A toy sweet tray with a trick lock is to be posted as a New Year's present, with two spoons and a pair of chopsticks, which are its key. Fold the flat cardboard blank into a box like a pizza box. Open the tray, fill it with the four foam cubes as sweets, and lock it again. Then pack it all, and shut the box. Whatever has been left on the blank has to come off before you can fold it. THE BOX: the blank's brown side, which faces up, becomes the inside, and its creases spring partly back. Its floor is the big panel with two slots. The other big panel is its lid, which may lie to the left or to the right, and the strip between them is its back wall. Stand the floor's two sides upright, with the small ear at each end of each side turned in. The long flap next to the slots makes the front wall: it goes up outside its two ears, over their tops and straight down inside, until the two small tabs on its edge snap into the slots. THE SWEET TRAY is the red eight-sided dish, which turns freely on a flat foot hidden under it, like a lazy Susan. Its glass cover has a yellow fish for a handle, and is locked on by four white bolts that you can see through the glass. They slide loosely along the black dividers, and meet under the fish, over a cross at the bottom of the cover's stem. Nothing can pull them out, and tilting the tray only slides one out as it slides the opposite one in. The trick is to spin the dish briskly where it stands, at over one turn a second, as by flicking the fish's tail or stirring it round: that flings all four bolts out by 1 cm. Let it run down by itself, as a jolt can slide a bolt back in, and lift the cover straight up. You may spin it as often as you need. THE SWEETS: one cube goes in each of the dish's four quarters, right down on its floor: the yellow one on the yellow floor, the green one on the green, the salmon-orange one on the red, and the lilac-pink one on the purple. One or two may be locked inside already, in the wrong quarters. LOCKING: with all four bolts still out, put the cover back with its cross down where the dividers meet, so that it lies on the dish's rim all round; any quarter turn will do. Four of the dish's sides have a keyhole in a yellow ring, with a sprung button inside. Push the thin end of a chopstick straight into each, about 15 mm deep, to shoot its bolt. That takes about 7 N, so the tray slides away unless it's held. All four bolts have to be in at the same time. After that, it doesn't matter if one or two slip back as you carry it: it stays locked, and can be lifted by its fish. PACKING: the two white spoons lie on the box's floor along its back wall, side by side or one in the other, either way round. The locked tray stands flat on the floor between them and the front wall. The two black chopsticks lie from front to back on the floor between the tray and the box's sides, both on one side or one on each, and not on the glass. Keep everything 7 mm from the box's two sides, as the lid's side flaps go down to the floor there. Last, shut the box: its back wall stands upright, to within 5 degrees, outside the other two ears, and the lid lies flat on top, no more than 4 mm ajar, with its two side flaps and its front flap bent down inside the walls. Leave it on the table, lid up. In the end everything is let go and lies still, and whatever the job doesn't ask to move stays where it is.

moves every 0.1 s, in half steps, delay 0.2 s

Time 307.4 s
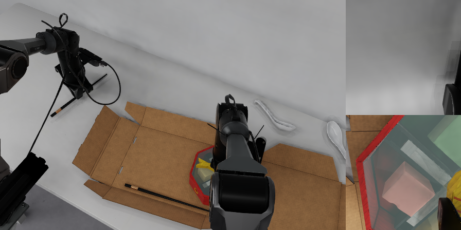C553 R531729381501600498467498406024 L424741456500600495578497437005

L507468515510500497496
L507468517510500497496
L507468517510500497496
L505474514508502497496
L501484508
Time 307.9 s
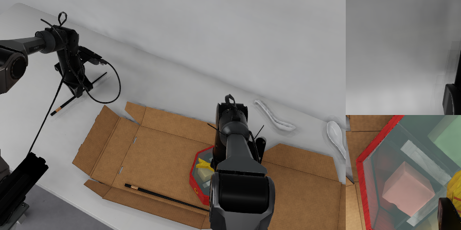C553 R531729381501600498467498406024 L425739456501600497578498438005

L500494504
hold
hold
hold
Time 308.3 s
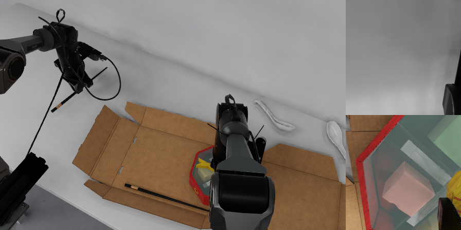C553 R531729381501600498467498406024 L425737458502600500578499438005

L515462493500506500496
L531424487502512500496
L554430474502522502496
L569458464502530502496
L571486462502532502496
